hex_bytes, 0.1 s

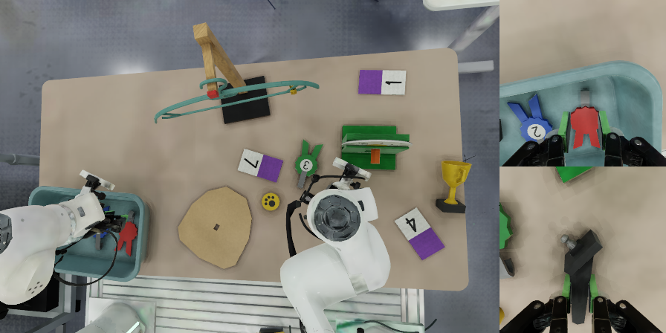R 36 844 -57, 0 100 -1, 87 -1 -50, 22. L -513 783 -86, 0 100 0, 97 0 -24, 36. Camera 860, -19 98 6, 98 19 0

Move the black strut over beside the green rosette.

800800800800800800F027FF80381F80080080094F
